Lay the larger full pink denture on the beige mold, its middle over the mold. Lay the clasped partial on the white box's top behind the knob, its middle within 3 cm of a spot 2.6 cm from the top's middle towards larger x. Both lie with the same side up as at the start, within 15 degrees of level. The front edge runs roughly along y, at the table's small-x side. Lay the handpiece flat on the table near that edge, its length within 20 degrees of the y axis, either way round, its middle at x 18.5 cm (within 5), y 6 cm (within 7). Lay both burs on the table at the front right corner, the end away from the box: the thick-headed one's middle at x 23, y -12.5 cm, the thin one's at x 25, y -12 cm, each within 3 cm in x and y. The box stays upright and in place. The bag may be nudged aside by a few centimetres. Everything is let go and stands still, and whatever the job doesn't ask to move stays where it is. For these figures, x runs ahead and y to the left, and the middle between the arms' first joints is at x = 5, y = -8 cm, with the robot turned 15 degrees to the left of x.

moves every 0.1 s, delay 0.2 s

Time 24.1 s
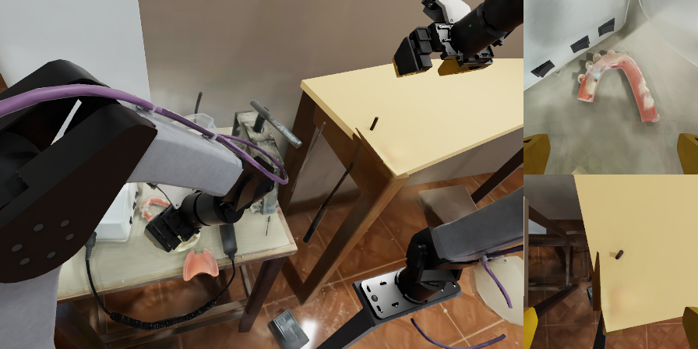C547 R580563377486588545596500530093 L471630333445575536553498585079

L499497503
L499497503
L499497503
L499497503
L499498503
L499498503
L499498502
L499498502
L494502506
L490505509
L488507510
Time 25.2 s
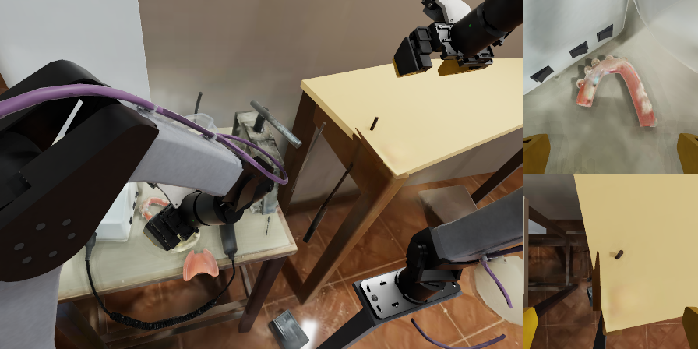C547 R580563377486588545596500530093 L471630334445575537553497585079

L488508508
L492507507500502502500
L493506506500503502500
L494505506500502502500
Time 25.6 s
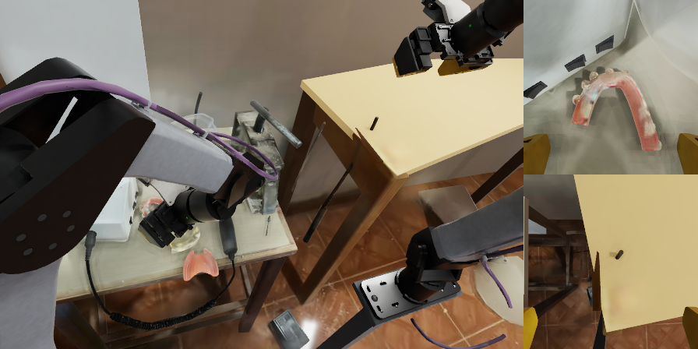C547 R580563377486588545596500530093 L468632336445575537552496585079

L493506505500502502500
L494508505
L494508503499502502500
L496507501498502501500
